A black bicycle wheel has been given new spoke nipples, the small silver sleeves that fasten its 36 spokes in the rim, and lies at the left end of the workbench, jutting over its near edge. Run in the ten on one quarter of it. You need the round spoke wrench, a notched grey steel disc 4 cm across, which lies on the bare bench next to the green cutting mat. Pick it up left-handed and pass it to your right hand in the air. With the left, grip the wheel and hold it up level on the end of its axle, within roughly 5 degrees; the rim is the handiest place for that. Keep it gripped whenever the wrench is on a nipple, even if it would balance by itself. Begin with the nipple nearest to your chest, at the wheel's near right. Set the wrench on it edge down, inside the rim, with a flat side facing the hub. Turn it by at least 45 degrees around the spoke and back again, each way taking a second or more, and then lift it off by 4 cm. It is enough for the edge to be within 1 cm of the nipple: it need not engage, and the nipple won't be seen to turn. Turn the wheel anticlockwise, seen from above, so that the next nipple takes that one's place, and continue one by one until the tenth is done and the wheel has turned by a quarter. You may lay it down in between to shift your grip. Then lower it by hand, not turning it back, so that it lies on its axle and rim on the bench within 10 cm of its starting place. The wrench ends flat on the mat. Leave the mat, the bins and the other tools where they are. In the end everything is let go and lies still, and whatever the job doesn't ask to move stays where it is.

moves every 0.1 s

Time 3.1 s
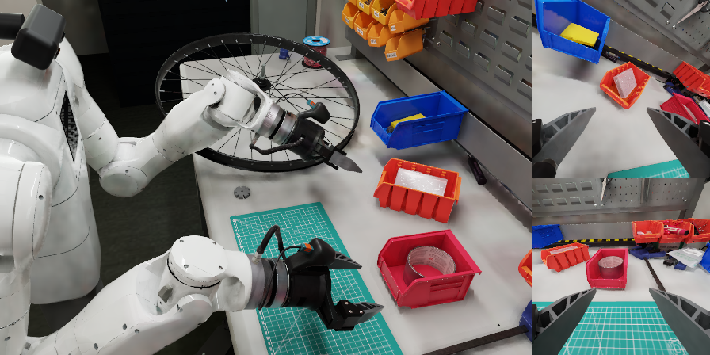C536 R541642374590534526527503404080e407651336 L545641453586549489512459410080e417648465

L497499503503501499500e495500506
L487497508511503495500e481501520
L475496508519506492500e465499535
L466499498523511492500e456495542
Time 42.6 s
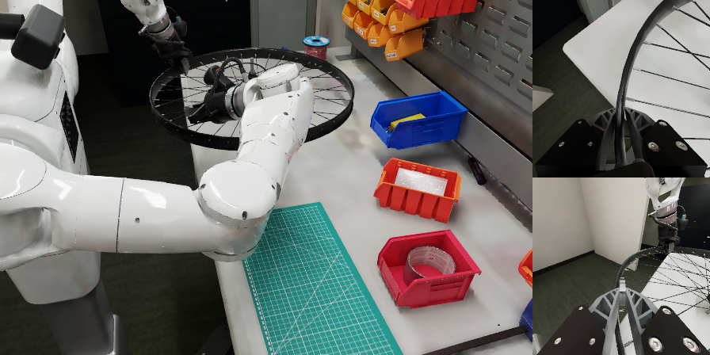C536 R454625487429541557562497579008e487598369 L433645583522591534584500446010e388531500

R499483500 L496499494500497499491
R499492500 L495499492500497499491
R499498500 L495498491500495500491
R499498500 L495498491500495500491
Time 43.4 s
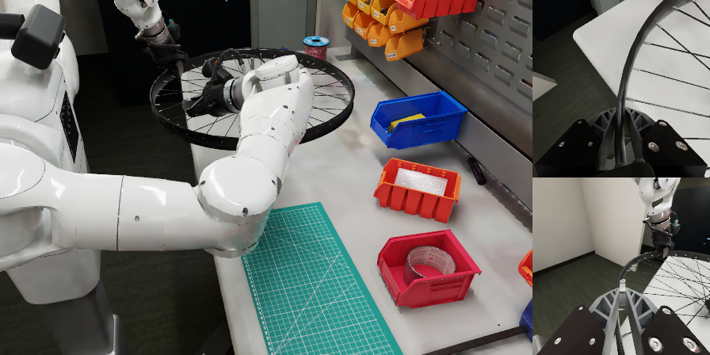C536 R453620487429541557561496579008e487596369 L429645577518591536590499456010e387527496

L496499494500497500491
L498499497e492500499
Le492502501
hold
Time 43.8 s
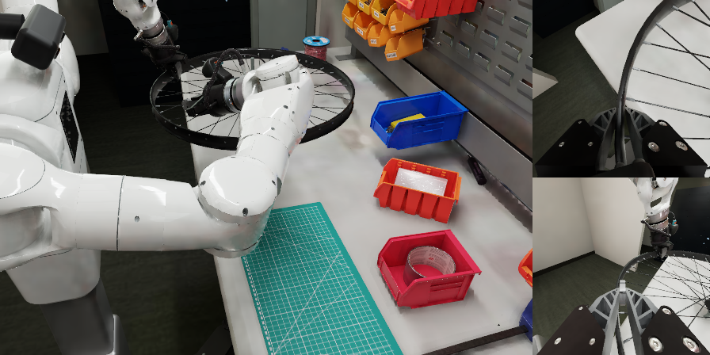C536 R453620487429541557561496579008e487597369 L428645575518591537591499458010e385527495

hold
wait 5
R503514500500499500493
R506529499500498500493
R505533499
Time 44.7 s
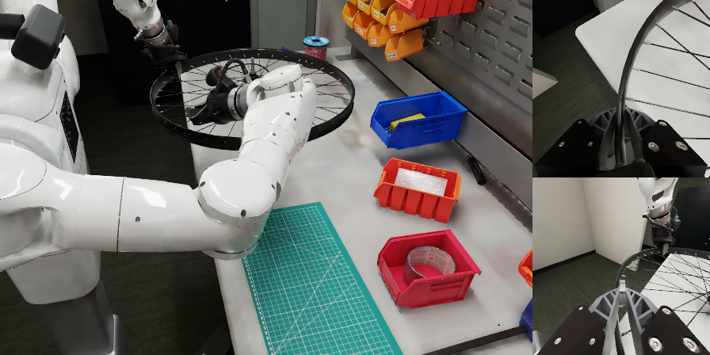C536 R455627487428541556560496580008e487598370 L428645575518591537591499458010e385527495

R501526500
R499515501 Le492503502
R499510501 Le490503502
R498505501497500496493
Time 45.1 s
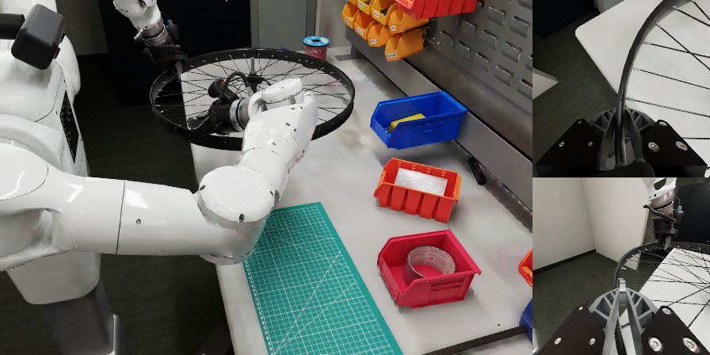C536 R455632487428542556560497580008e486600371 L428645575518591537591500458010e383528496

R497503502495500491493
R495499502493499487493
R495499502491499486493
R495499502491499485493
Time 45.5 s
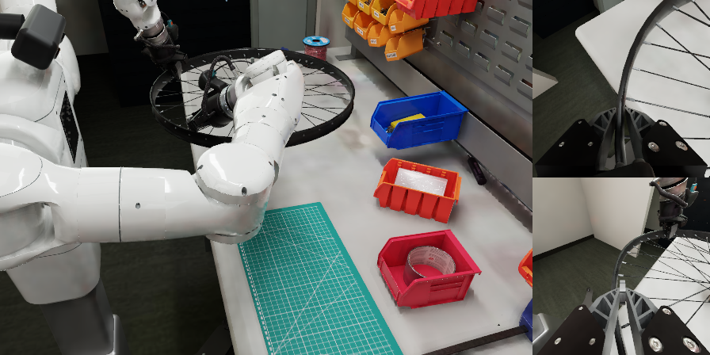C536 R454632487435557551560496580008e487593373 L428645575518591537591499458010e383528496

R496500503491499485493 Le491504502
R496500503491499485493 Le491504502
R496501502491499485493
R496501502491499485493
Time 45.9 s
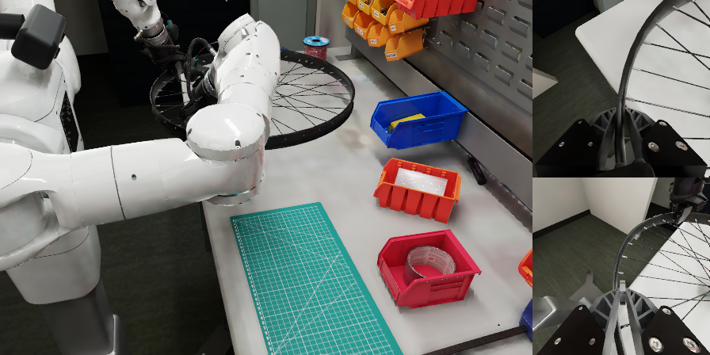C536 R453632488449575542558494581008e485582379 L428645575518591537591499458010e381529496

R496502502491500485493
R497502502491500485493
R498502502490499485493
R498502503490500484493
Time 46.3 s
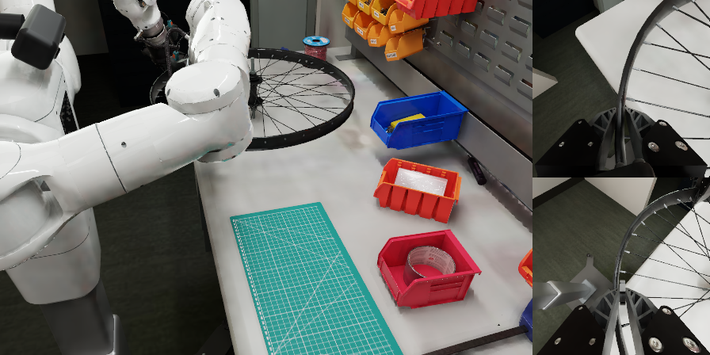C536 R451633489469590529556493582008e479570390 L428645575518591537591499458010e380529496

R499502503491500484493 Le492503502
R499502502492500486493 Le492504502
R500502502493500488493
R502501500499500497493
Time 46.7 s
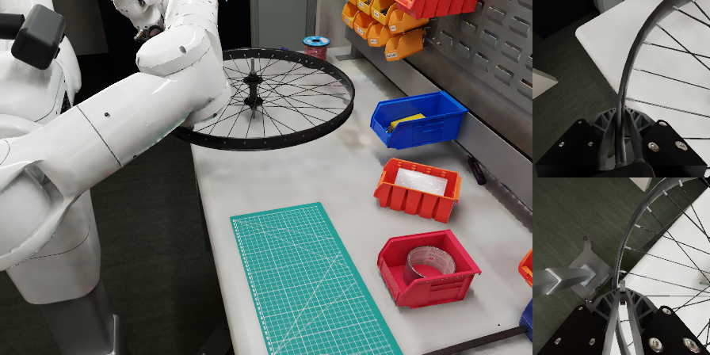C536 R450633489485597520555491583008e472562397 L428645576518591537591499458010e379529497

R503500499504500506493
R504500498507500512493e520512479
R501500499509500514493e521516476
R504501498509500514493
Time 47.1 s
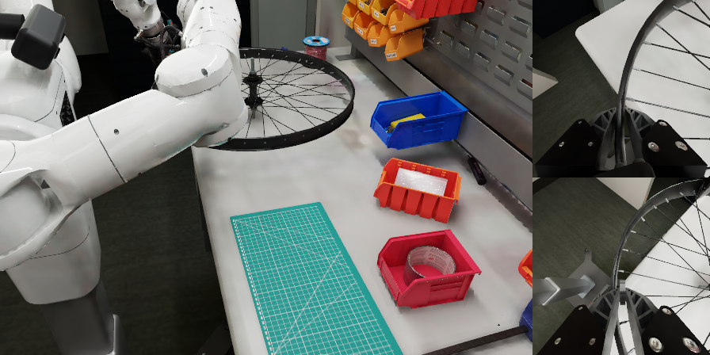C536 R451632489472592528556491582008e477566391 L428645576518591537591499458010e379530497

R502501497509500515493
R502500498509500515493 Le494503501
R502500498509500515493 Le493503501
R502501498510500515493
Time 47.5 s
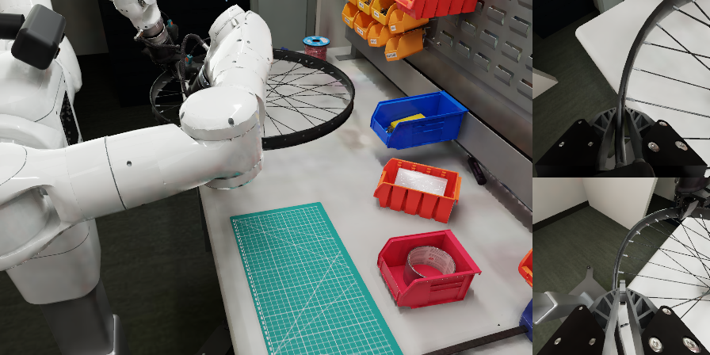C536 R453632488452577541558493581008e485578380 L428645576518591537591499458010e377530497

R503502498510500515493
R503502498509500515493
R503501499509500515493
R503502499509501515493
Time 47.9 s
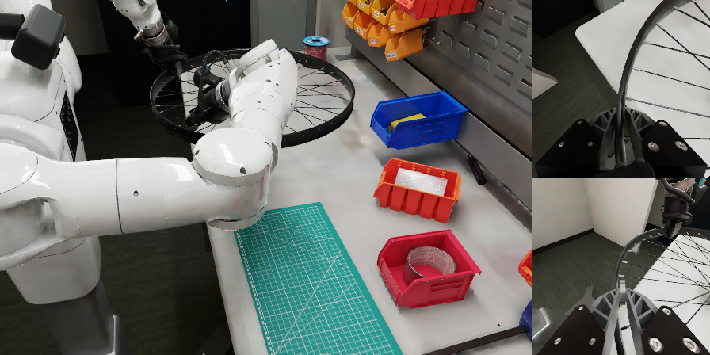C536 R454632487437559550559494581008e487589374 L428645576518591537591499458010e377530497

R504503498509501515493
R503503498508500514493
R504503499507500512493
R502493500504500507493
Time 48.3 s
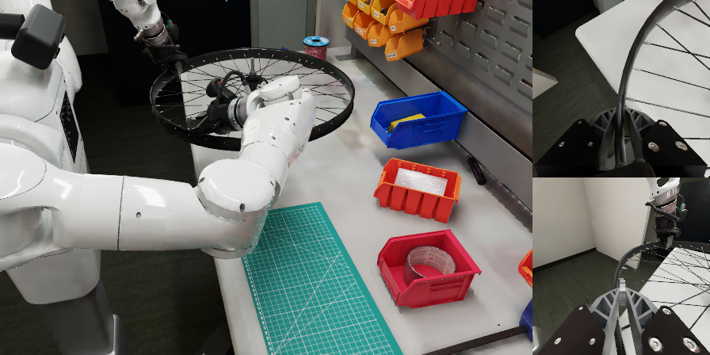C536 R455632487428542555559496580008e487598371 L428645576518591537591499458010e377530497

R501483500 Le494503501
R500474500 L497500494500497500491e493500498
R500474500 L495500490500495500491
R501478500 L495500489500495500491
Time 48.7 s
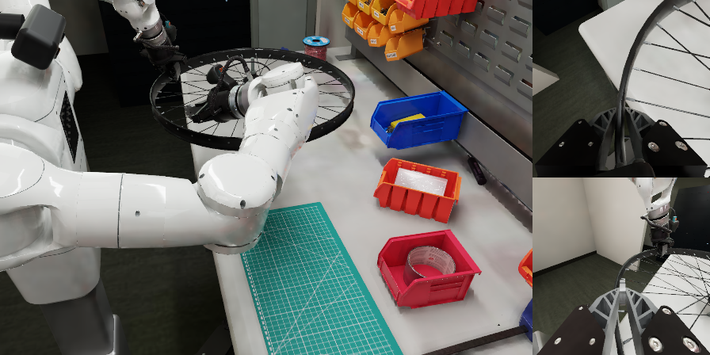C536 R455623487427540556559497580008e487595370 L427645573516591537592499462010e375530496

R500485500 L496500492500497500491
R500493501 L496500491500497500491
L496500490500496500491
L496500490500496500491e490501496
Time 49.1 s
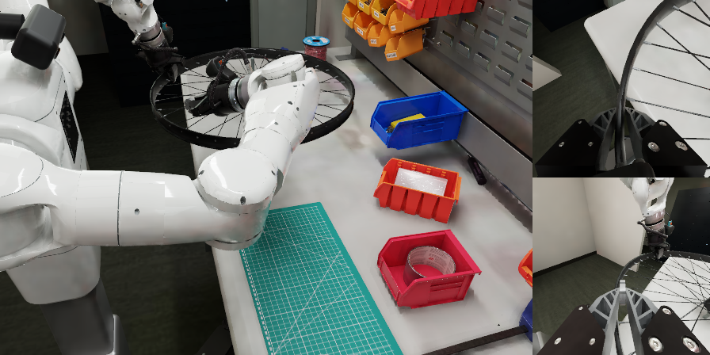C536 R455620487427540556559496580008e487594370 L425645570514591538594499467010e375529494

L497500492500496500491e488503498
L498500492500497500491
L498500493500497500491
L497500492500497500491
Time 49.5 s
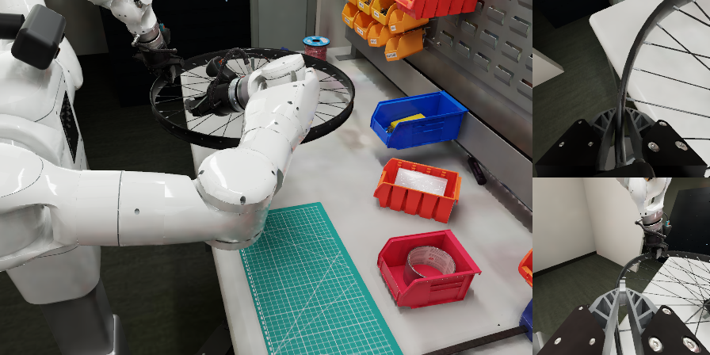C536 R455620487427540556559496580008e487594370 L424645567512591539596499471010e372529493

L498500494e489504499
L499500497e489506501
hold
hold
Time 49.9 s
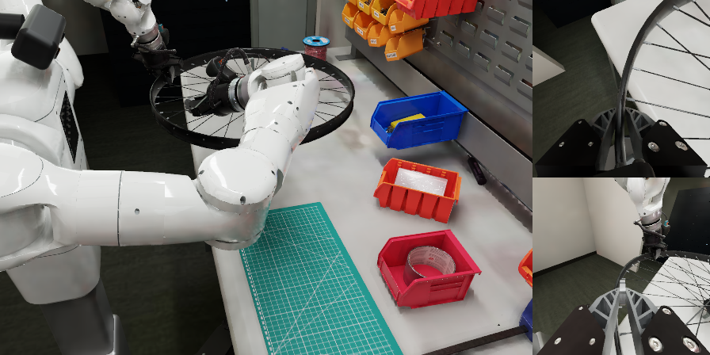C536 R455620487427540556559496580008e487594370 L424645566512591539596500472010e369530493

hold
hold
R497515501500502500493
R494529502500503500493
R495524500
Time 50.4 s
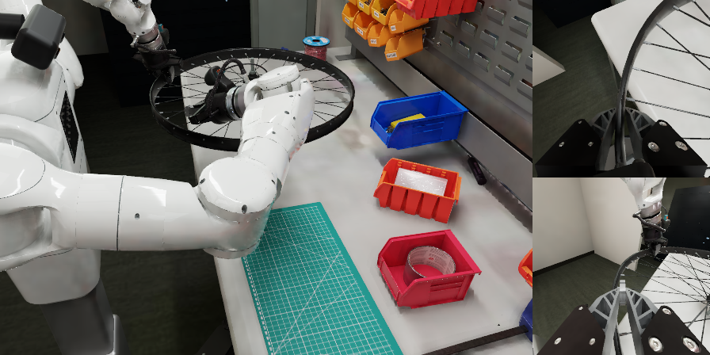C536 R454626488429540557562497579008e487597369 L424645566512591539596500472010e369530493

R497517499
R500517500
R500517499
R500510500
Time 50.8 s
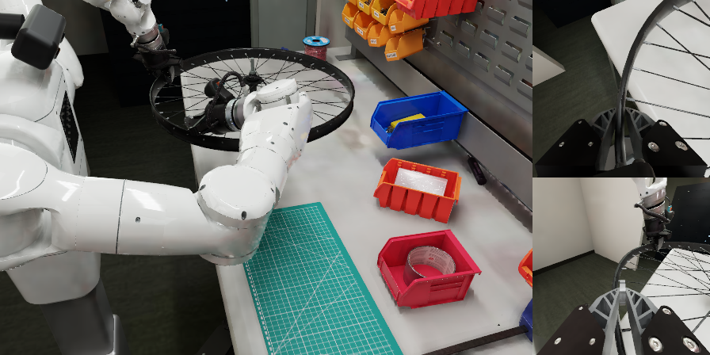C536 R453632487429540557562497579008e487599369 L424645566512591539596500472010e369530493

R499504501497500495493
R498502501494500491493
R496498502493499488493
R496499502491500486493
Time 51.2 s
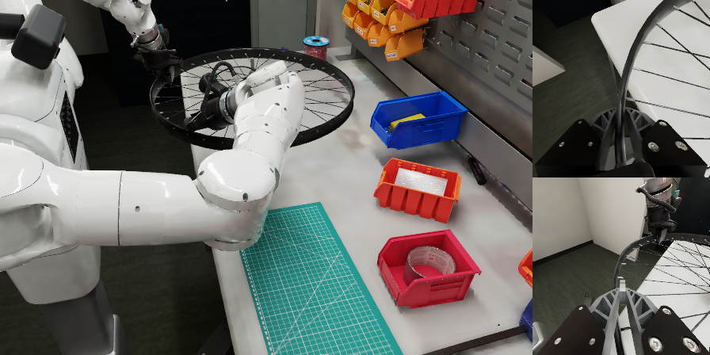C536 R453632488435554553562496579008e487593372 L424645566512591539596500472010e369530493

R496499502491500485493
R496499502491499485493
R497500502491499485493
R497500501491499485493e493476520
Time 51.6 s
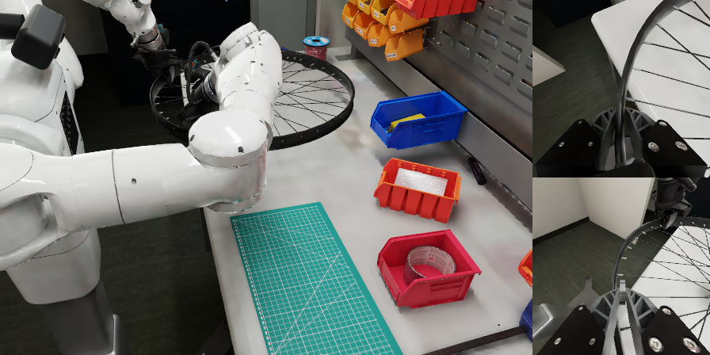C536 R452632489449573545560494580008e486582378 L424645566512591539596500472010e369530493

R497501501490499485493e491477521
R495499503491499486493
R497499503491500485493
R499501502491500485493
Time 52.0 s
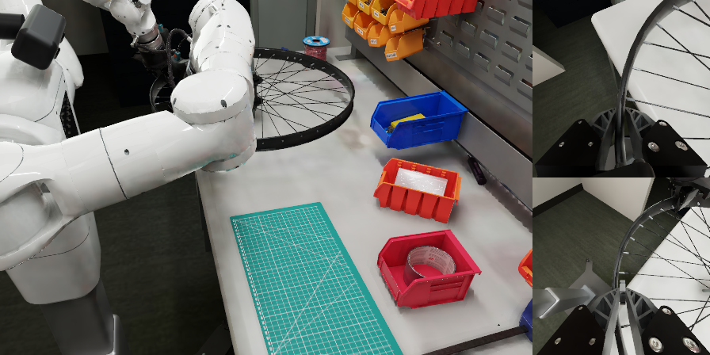C536 R450632490465588533558493581008e480572388 L424645566512591539596500472010e369530493

R499502502491500485493
R500502502490500485493
R500502502491500486493
R501502502492500487493
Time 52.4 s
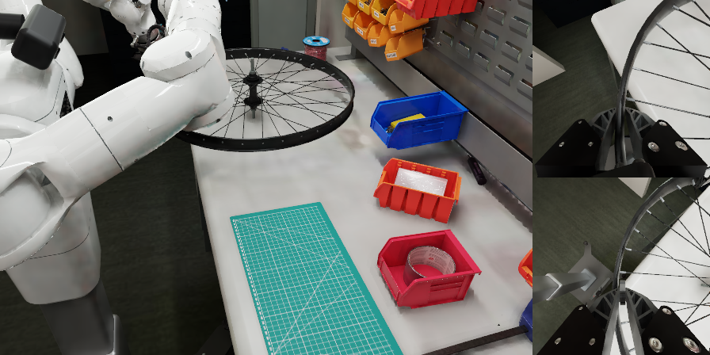C536 R449633490481596522557492582008e472563397 L424645566512591539596500472010e369530493

R503500501499500497493
R504499500505501506493
R505499498508501512493e523512476
R501499497509499514493e523516474
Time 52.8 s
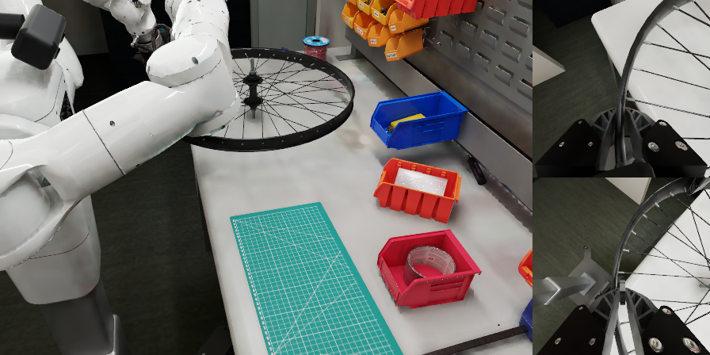C536 R450633490475593527558491581008e475565393 L424645566512591539596500472010e369530493

R504500496509500514493
R502500497510500515493
R501500498510500515493
R502500497510500515493
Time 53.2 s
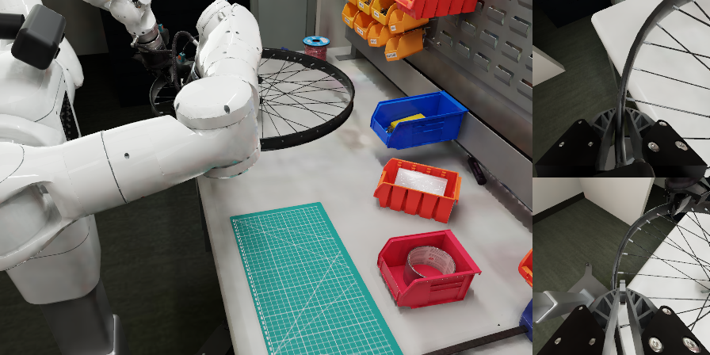C536 R451632489459583538559492580008e483574384 L424645566512591539596500472010e369530493

R503500497510500515493
R503501497509500515493
R502501498509500515493
R503501498510500515493
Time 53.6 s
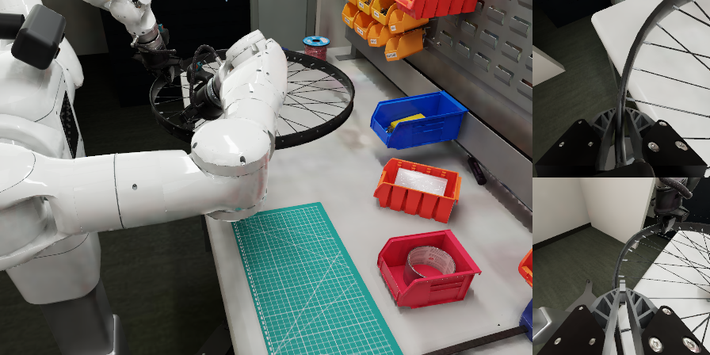C536 R452632488441564549560494580008e487586375 L424645566512591539596500472010e369530493

R504502498510501515493
R504502497509501515493
R504502498508500513493
R504502498508500512493
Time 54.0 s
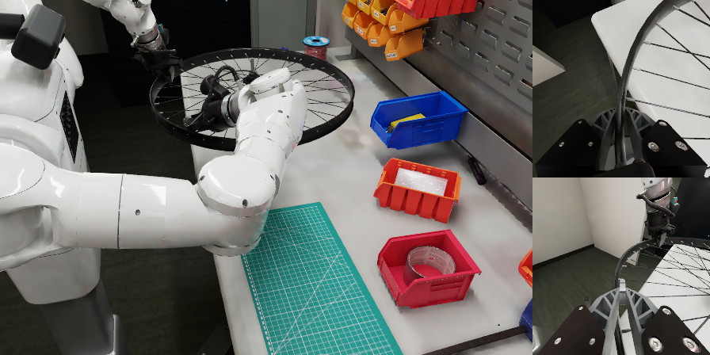C536 R453632488430545556561496579008e487596370 L424645566512591539596500472010e369530493

R503492499505501507493
R502483499
R500468500
R501462500
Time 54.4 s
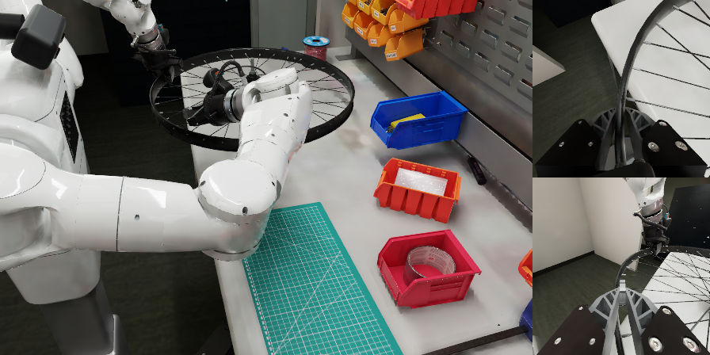C536 R453626487429540558562497579008e487597369 L424645566512591539596500472010e369530493

R501475500e501495502
R501492500e499502501
hold
hold
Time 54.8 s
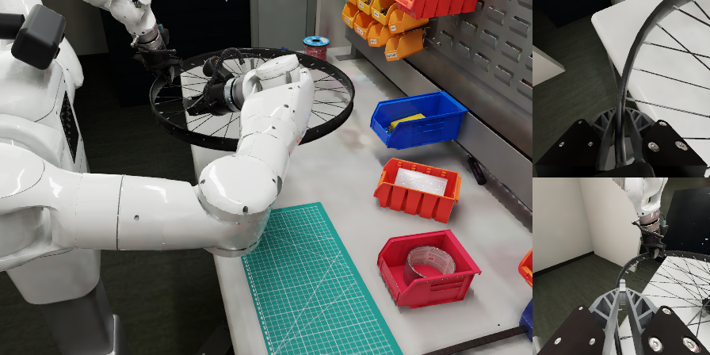C536 R454620487429540558562496578008e488596369 L424645566512591539596500472010e369530493

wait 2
L500497498503499500491
L501493497505499501491
L502488496508500502491
L503485495510500503491e492497491
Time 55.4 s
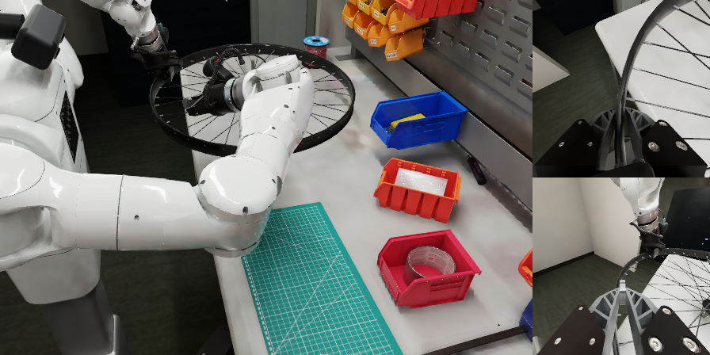C536 R454620487429540558562496578008e487596369 L424642564509588546596504473010e369528490

L503485494510500503491e490500493
L503486495509500502491
L502490496507501501491
L502492497506501501491
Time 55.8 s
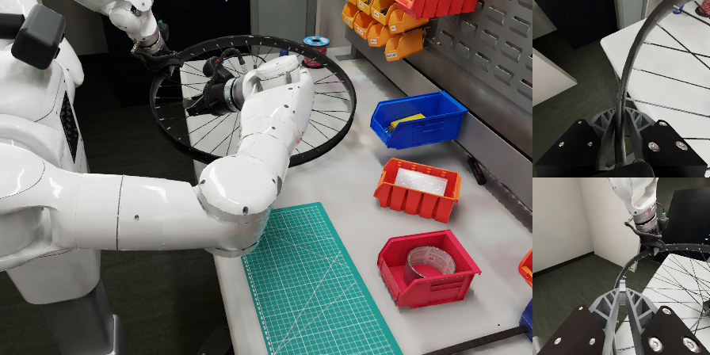C536 R454620487429540558562496578008e487596369 L424638562507583555596510474010e367527488

L501495498503500501491e493505501
L501497500e491508504
L501499500501500499527
L501500501501500499527
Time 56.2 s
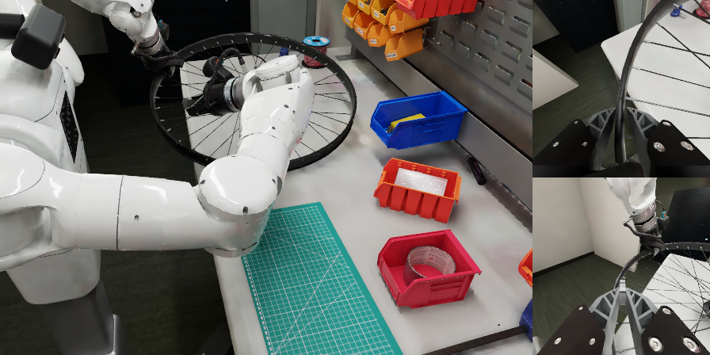C536 R454620487429540558562496578008e487596369 L425637561506582557596511473025e364529489

L500499501501499499520
L500498503
L500498503
L500498502
